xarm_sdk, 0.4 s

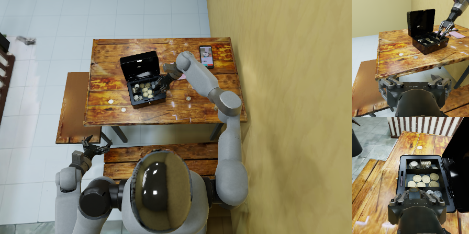R 597 62 62, -15 58 -80, 97 25 0, 31. L 309 339 110, 79 -22 -57, -28 -96 -2, 102. Camera -41 -23 1238, 37 -2 -93, -3 -100 1
right.set_servo_cartesian([597.4, 62.4, 61.9, 179.8, -37.0, 104.3])
right.set_gripper_position(256)
left.set_servo_cartesian([309.3, 339.0, 110.2, -178.2, -55.4, -17.7])
left.set_gripper_position(850)

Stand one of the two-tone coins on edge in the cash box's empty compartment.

right.set_servo_cartesian([597.1, 63.6, 51.7, 179.9, -36.9, 104.2])
right.set_gripper_position(0)
